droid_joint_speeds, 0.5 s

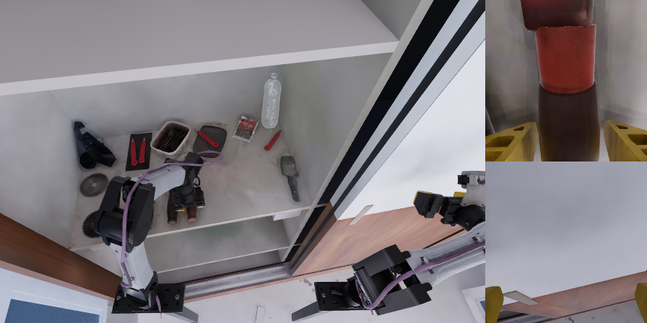R joints -73 68 78 -76 -54 -59, 191 -480 310, 84 1 -54, -2 -100 -4, 94. L joints -18 108 65 -49 0 -28, 301 210 16, -2 0 -100, 18 -98 -1, 48. Camera -109 35 906, 57 -2 -82, -1 -100 1

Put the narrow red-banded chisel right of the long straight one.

[0.00, 0.00, 0.00, 0.00, 0.00, 0.00, 0.00, 0.04, -0.34, 0.24, -0.45, -0.08, 0.03, 0.49]
